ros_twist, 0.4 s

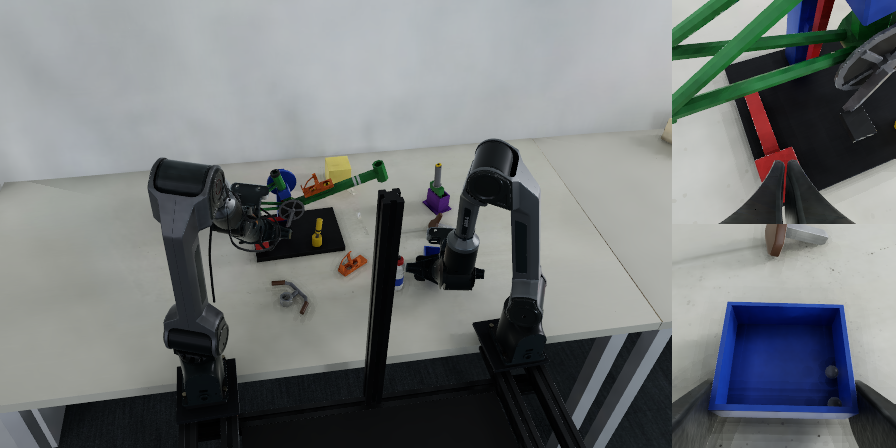R 225 -218 24, 72 -17 -67, -25 -97 -3, 71. L 337 171 83, 63 -23 -75, -34 -94 0, 0. Camera -688 184 1000, 74 -13 -66, -16 -99 2

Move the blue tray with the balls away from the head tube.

right_twist: {linear: {x: 0.000, y: -0.001, z: 0.000}, angular: {x: 0.00, y: 0.00, z: 0.00}}
right_gripper: {position: 0.031}
left_twist: {linear: {x: 0.000, y: 0.000, z: 0.000}, angular: {x: 0.00, y: 0.00, z: 0.00}}
left_gripper: {position: 0.000}
